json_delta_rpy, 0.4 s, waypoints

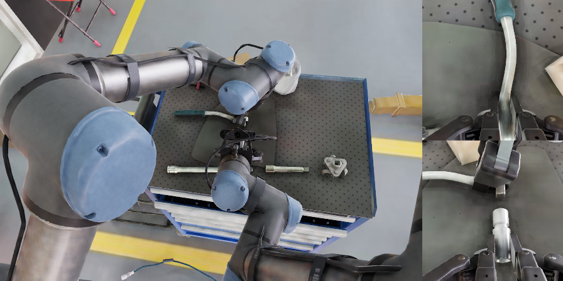R 478 55 23, 71 2 -70, 3 -100 1, 18. L 576 83 22, 2 34 -94, 100 -7 -1, 16. Camera 75 2 816, 45 16 -88, 18 -98 -9

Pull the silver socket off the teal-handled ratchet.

{"right": {"position": {"x": -0.6, "y": -1.5, "z": -1.3}, "rotation": {"roll": 0.0, "pitch": 0.2, "yaw": 0.0}, "grip": 0.55}, "left": {"position": {"x": 0.6, "y": -0.5, "z": 0.6}, "rotation": {"roll": 0.0, "pitch": -0.3, "yaw": 0.0}, "grip": 0.55}}
